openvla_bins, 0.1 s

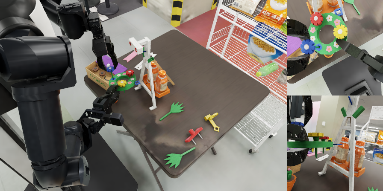R -125 -37 1070, 40 -63 67, 16 76 63, 16. L -162 -132 1082, 13 64 76, -98 21 -1, 40. Camera 820, 0 -63 -78

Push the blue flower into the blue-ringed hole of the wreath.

128 128 128 128 128 128 0 129 130 129 128 128 128 0
